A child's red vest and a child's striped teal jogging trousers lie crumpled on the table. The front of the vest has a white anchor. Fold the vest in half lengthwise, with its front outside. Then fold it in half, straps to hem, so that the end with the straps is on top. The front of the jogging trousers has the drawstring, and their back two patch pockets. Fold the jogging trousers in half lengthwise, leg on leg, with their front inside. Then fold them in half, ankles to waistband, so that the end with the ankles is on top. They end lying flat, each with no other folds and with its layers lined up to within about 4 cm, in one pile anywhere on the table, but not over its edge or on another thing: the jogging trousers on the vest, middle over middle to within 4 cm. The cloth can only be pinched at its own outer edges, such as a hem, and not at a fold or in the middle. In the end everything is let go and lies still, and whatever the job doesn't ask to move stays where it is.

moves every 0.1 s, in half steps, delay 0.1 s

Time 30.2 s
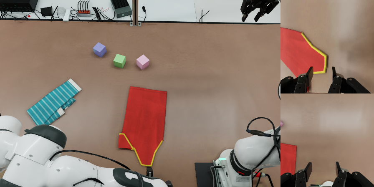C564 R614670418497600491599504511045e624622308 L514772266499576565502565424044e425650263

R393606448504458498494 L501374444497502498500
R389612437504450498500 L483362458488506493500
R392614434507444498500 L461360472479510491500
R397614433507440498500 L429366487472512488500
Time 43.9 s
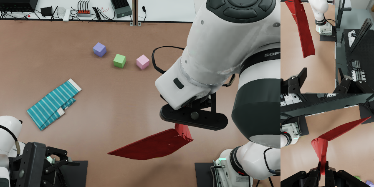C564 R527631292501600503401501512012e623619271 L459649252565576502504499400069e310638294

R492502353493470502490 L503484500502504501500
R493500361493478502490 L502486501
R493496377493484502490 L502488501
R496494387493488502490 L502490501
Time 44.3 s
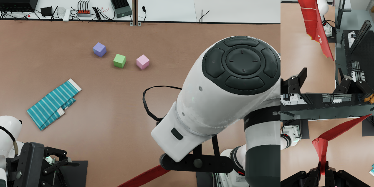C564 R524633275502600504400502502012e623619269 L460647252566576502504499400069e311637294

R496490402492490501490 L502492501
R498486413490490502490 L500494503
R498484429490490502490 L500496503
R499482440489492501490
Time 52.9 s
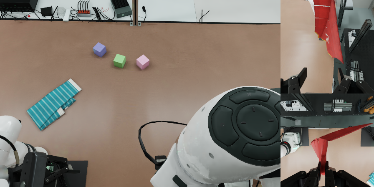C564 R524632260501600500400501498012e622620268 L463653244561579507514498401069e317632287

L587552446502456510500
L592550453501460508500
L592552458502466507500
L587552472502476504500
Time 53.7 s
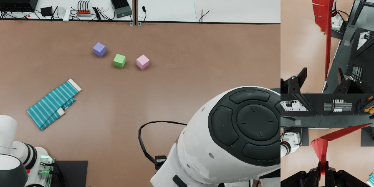C564 R524632260501600500400501498012e622620268 L479670234553583518534499406069e335623274

L538518510505494497500
L528508510504496495500
L524504509504496495500
L521502509504496495500
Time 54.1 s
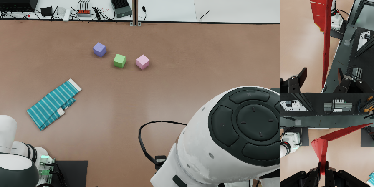C564 R524632260501600500400501498012e622620268 L482672234553583518534498406069e337622273

L520502511505496497500
L520502511505496497460
L520502511505496497460
L518502507505496497460
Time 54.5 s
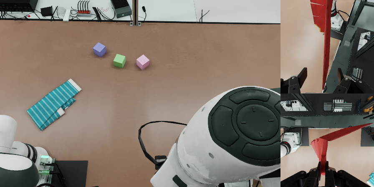C564 R524632260501600500400501498012e622620268 L482672235554582519535499406054e338622273

L513504503502498497460
L508502499501498498461
L504498498500500500471
L501496498500500500481
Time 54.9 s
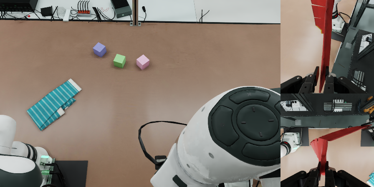C564 R524632260501600500400501498012e622620268 L484673236554581521536500407013e339622272

L501494498500500500487
L501494498500500500487
L500496500500500500487
hold
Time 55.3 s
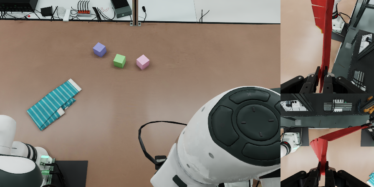C564 R524632260501600500400501498012e622620268 L484672235555581521536500407013e339622272

hold
hold
hold
hold
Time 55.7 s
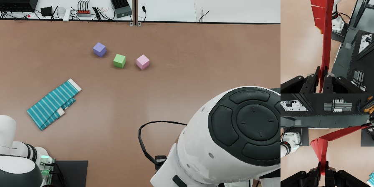C564 R524632260501600500400501498012e622620268 L484672235555581521536500407013e339622272

hold
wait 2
R500504500500506500490 L496500502499500504490
R500506497500512500490 L492498504498502506490
R499514494500532500490 L483494509496508512490
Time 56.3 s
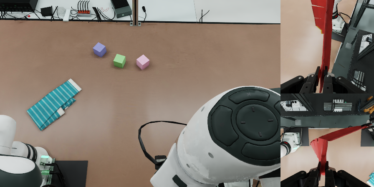C564 R523632260501600500400501499012e622620268 L484672236554581522537500407013e339622272

R502520488500550500490 L474490513492512519490
R503528484499566502490 L460486514489518527490
R503534477499578502490 L452482512485522532490
R504538473499584502490 L448480510484524536490
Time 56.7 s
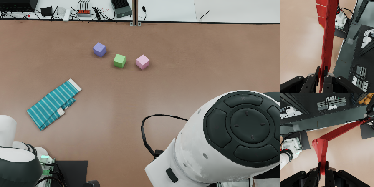C564 R523635260501600501404501527012e624620265 L481670241546587519533503406013e339621274

R505538471499588502490 L447478509484526536490
R504540470499588502490 L448474507484526536490
R504540470498588503490 L453474504484526536490
R504538470498588503490 L459472503484526536490
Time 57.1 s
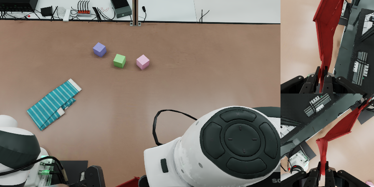C564 R524641258501600501424500565012e627622259 L473666246532594512524504403013e341621277

R504538470499588502490 L463472501484528536490
R503536471499586502490 L470470499484528536490
R501534470499582502490 L474468497485526534490
R500530472498574503490 L479470494488524531490
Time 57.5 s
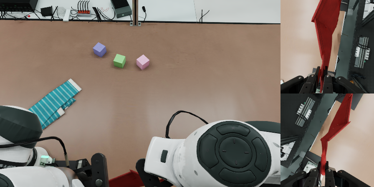C564 R524646256501600502459499591012e629624253 L468662251516599507515504401013e345619279

R501526473498566503490 L483470489488522528490
R501520473498554503490 L487476484487520523490
R500516474499544502490 L489478481487518520490
R500510474497532500490 L491484480489516514490
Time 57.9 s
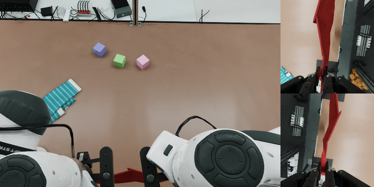C564 R525650256501600502489498599012e630627247 L466658254503600505508505400013e352618279

R497506475496524502490 L492486478488514511490
R497502475496516502490 L493490477489512507490
R499500476496510502490 L492494475489510504490
R497498475496506502490 L492496475489510504490
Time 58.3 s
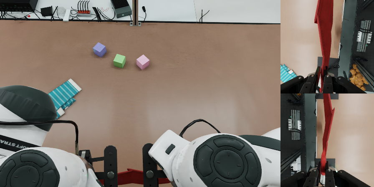C564 R525651255501600503496497600012e630628245 L466657254501600505507505400013e355618279

R497498475496504502490 L492496475489510504490
R497498475494504501490 L492496475488510503490
R498498480 L495496481492508501490
R499496489 L497498488494504501490
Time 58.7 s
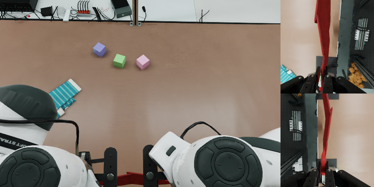C564 R525651253500600501497499600012e630628245 L465657252499600501504501400013e355618279

R499496494 L498500493
R500494497
R501494498
R501494498
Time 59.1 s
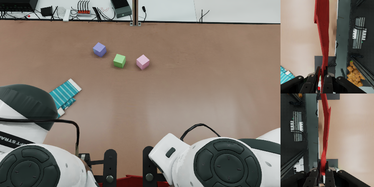C564 R524652253500600501498499600012e630628244 L465657251499600500503500400013e355618279

R501494498
R501496498
R501496498
hold
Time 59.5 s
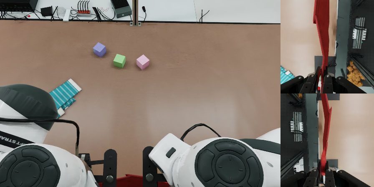C564 R524651252500600501498499600012e630628244 L465657251499600500503500400013e355618279

R503500502 L499502504
R502502507 L501504508
R502506517 L501506518
R502508527 L499510527
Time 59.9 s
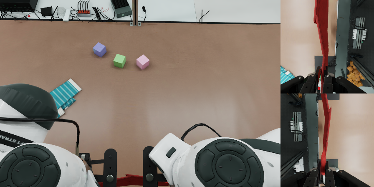C564 R524651253500600501498499600012e630628244 L465657252499600500503500400013e355618280

R502514542 L497516542
R503518554 L496520553
R503526569 L494526565
R504530578 L492528573
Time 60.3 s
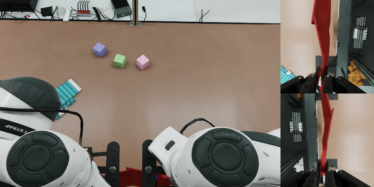C564 R524651257501600500500500600012e629628245 L466658257497600499503499400013e355618280

R502536584 L492528578
R501538588504494501490 L490528579505500494490
R503540589504494501490 L489530581505500494490
R503542589506494502490 L488532582505500494490
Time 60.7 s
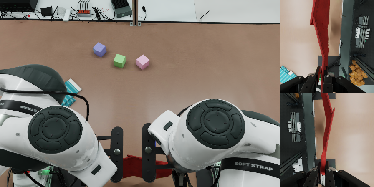C564 R524655268500600498500502600012e630627246 L466662267496600497503497400013e354618281

R502544587507494501490 L488536582508500493490
R504546585507494501490 L488538582508500493490
R505550583506494499490 L488538582509500495490
R505550583506494499490 L488540582509500495490
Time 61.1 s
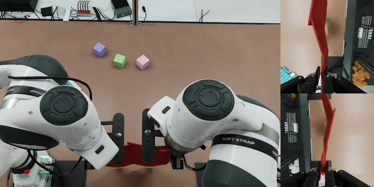C564 R524660278500600498500502600012e630627246 L466667277496600496503496400013e352618282

R505552583506494499490 L488540582511500493490
R505552583507494498490 L486540581511502493490
R505558586507494498490 L485546586509502495490
R503564589505494497490 L483550589509502495490
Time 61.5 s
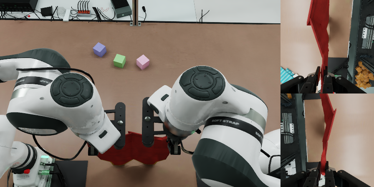C564 R524664287499600499500501600012e629627247 L466672286497600496503496400013e351618282

R504574598504494498490 L484560597509500495490
R503582605504492498490 L483566604509500495490
R502592612502492497490 L484574610509500495490
R503600615504492495490 L483580614509502495490
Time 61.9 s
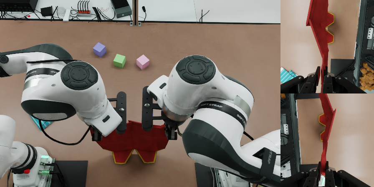C564 R523673300498600499501501600012e628626248 L466681299497600496503496400013e350618283

R502612625504492495490 L482590622509502495490
R502624629504492495490 L481600626508502496490
R502632632502490494490 L483608630510502498490
R503636631502490494490 L487612631508502499490
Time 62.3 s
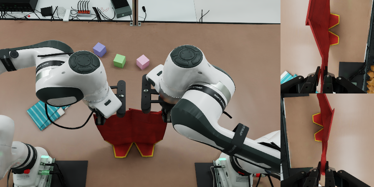C564 R523687319498600500502500600012e624624254 L464695316499600496503496400013e351618284

R503638628501490496490 L490616631503502500490
R500638625501488496490 L493616627497502500490
R499640622501488496490 L494616629486502502490
R497642618501488493490 L497616623477502500490
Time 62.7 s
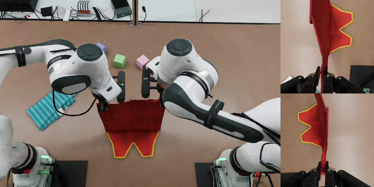C564 R523706341498600500503500600012e618620268 L462714337500600491503491400013e360618289

R494644616499488494490 L502616619466502498490
R492646612499486494490 L505614622463500498490
R488648608499486494490 L511614624460500499490
R486650604499486494490 L511618624458502502490
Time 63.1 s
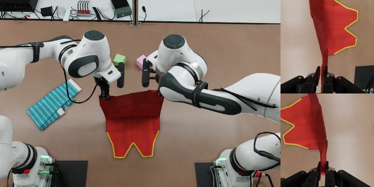C564 R525722359499600501504499600012e613620283 L461728351503596473503473404013e375621296

R481650600498486496490 L511622621456504503490
R477648599497488498490 L511624621456504503490
R472650598497488498490 L511628621456504503490
R470654599497490498490 L510630618456504503490
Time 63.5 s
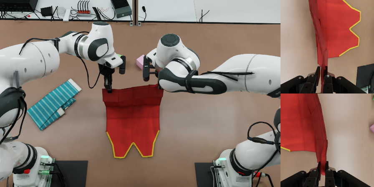C564 R526740376499600501502499600012e609623304 L461746368503588452503452413013e398633310

R466656593497490498490 L511628614460504502490
R463656591497490498490 L511626611464502500490
R461642574498488499490 L510610600473502499490
R460628560500488497490 L508594589481502498490
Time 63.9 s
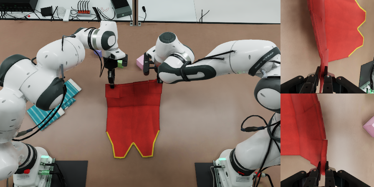C564 R527759394499600500503500600012e606632324 L461765383502577437503437423013e411656330

R460600534500488497490 L509564566488502498490
R462578516501488496490 L508540547494502498490
R464554497502486497490 L507516529
R468540485504486495490 L506500515
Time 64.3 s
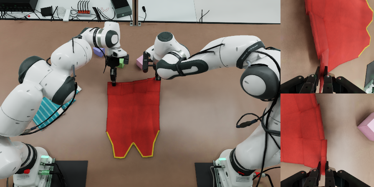C564 R525768402498600498504502600012e603640334 L461774391500575434502434425013e412672340

R472532478504486495490 L504494508
R474530474504486495490 L499492504
R476532473504486495490 L496496505
R477532474504486495490 L495498503
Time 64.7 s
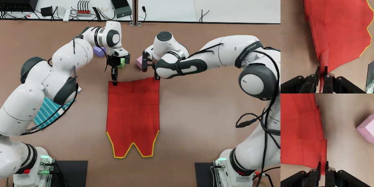C564 R524768402499600499502501600012e602641335 L462774392500575434501434425013e412674341

R479532475501490496490 L495498503
R485526483501494498490 L498500503
R495516493
R502504501
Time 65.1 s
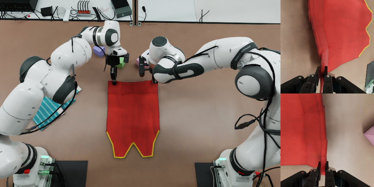C564 R521773398500600500497500600012e600642336 L461773392502574433501433426013e411674342

R505496504
R504494501
R503494500
R503494500
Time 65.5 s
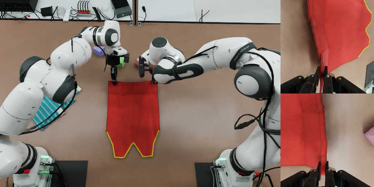C564 R521773399500600500498500600012e600643336 L462774392502574433502433426013e411674342

R503494500
R503494500
R501494498
R500494497
R501494496
R501496496
R501498496
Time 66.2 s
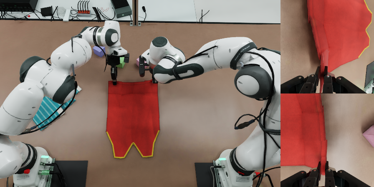C564 R522772399500600500498500600012e600642336 L462774392502574433502433426013e411674342

R502500494
R502500494
R504500495
R504502495
R504502495
R504502495 L496500502
R502500497 L496500502
hold
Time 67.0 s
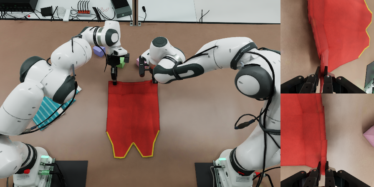C564 R522772399500600500498500600012e600642336 L462774392502574433502433426013e411674342

hold
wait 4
R501500498498500499529 L498500499500500500527
R500500500498500499529 L498500499500500500527
R500500500500500500529 L498500499500500500527
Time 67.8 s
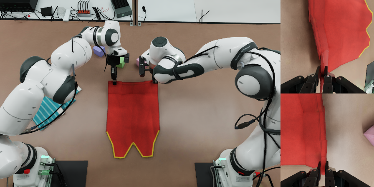C564 R522772399501600500498500600029e600642336 L462774392502574433502433426027e411674342

R497500500500500500518 L498500499500500500519
R497500500500500500505 L498500499500500500506
hold
hold
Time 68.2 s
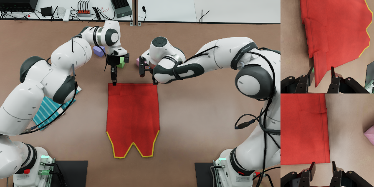C564 R522772399501600500498500600041e600642336 L462774392502574433502433426039e411674342

hold
hold
hold
hold
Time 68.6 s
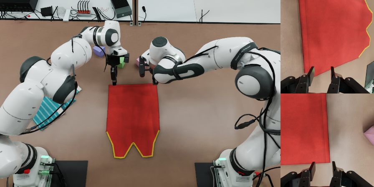C564 R522772399501600500498500600041e601642335 L462774392502574433502433426039e411674342

hold
R499488502 L499492504
R499474502 L500484513
R499436502 L500458528
R499400502 L501432544
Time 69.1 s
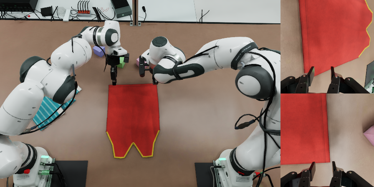C564 R522770399501600500497500600041e601640334 L461773392501574433502433426039e410674342

R513368487 L500400551504500501500
R527348473 L500382554509500502500
R562366442 L503372541517494504500
R596394413 L507364526523488506500
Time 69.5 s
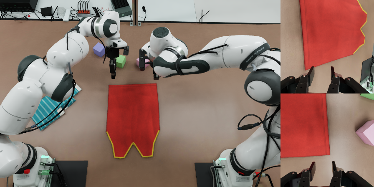C564 R523750397501600500499500600041e605633324 L461758399500577436503436423039e409671342

R621426387 L527368496530474511500
R637446374 L546378468533464513500
R630454360 L571414437535452520500
R615454354 L586446412535446523500
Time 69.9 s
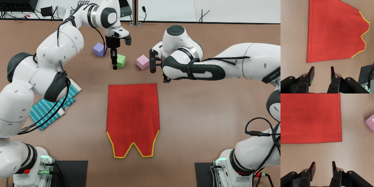C564 R540739377501600496498504600041e612622298 L470738399503588452523453415039e409656331

R587458344507498501500 L592482402533438526525
R562458337507498501500 L593506400530434529525
R528464330507498503500 L591518406528428532525
R504466329506498505500 L589522415525426536513
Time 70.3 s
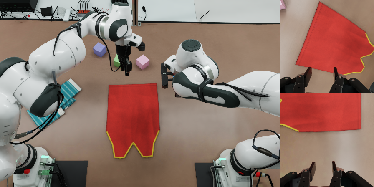C564 R548735355503600496499504600041e616620274 L484737385501594466553471421063e412645317

R484472331506498505500 L592520423521422535500
R470476335506500505500 L596518428518422535500
R462478336506500505500 L600518436515422532500
R457480340505500507500 L605522446511424532500
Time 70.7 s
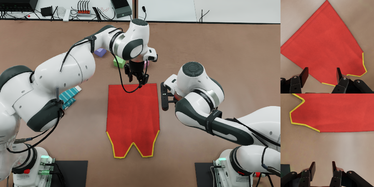C564 R544732326504600498497502600041e626624253 L499740369495596474587492451064e419646308

R455480341505500507500 L611524448507428523500
R454478340504500508500 L618526446503430515500
R455478349502500507500 L619524441501438506500
R457478355502500507500 L616520439497446500500
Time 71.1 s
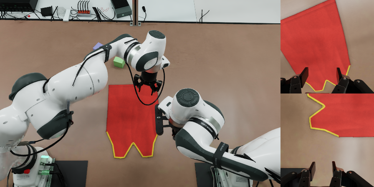C564 R539732304504600499497501600041e633628245 L512744360493597475598502480064e424652305

R459478378501500508500 L602514446497458498500
R460476396499500507500 L592512456497466495500
R463476424498500509500 L575508470498476493500
R468476444497500507500 L562506480498482493500
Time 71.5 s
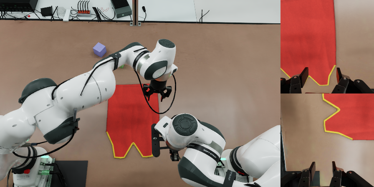C564 R536731288504600501497499600041e639631241 L522746352496597475600504497064e428656304

R473476466497500507500 L547504489498488493500
R478478477495500506500 L538502494495492493500
R478478483495500506500 L534500496495494493500
R480478484495500506500 L531500497495494493500
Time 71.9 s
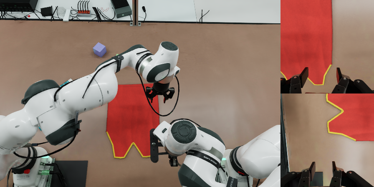C564 R535731286504600501497499600041e639631241 L524746351497597476600504500064e429657303

R480478484497500507500 L528500497495494493500
R478480485497500507500 L528500497495494493500
R483482489497500507500 L523502500497496495500
R491486493 L516502503
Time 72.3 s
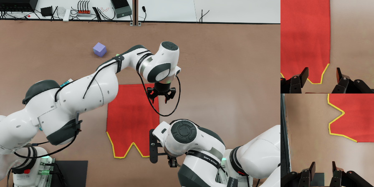C564 R533730284502600500498500600041e639631241 L527746351499597474600502502064e430658304

R497492498 L509502502
R502496501 L504500501
R503498502
R503500502
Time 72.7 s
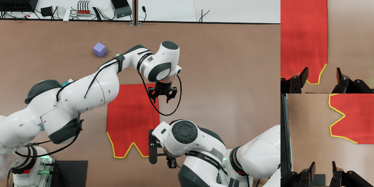C564 R532728283501600500498500600041e640632240 L528746351500596474600501502064e430660305

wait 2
R503504500
R503504500
R503504500
R502504501
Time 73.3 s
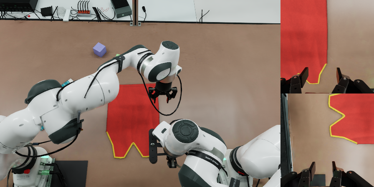C564 R532728283500600500498500600041e640632240 L528746351500596474600501502064e430660305

R503504502
hold
hold
hold
